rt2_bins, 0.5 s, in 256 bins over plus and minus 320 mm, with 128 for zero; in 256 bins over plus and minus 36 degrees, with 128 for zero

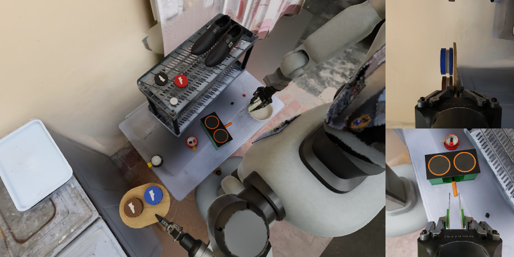R 246 -252 204, 8 30 -95, 96 -27 0, 37. L 122 403 268, 97 25 0, 0 -1 -100, 6. Camera 88 256 1091, 27 -21 -94, -62 -79 0

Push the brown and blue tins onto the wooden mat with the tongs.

0 128 128 128 128 128 128 168 125 137 131 128 129 147 255
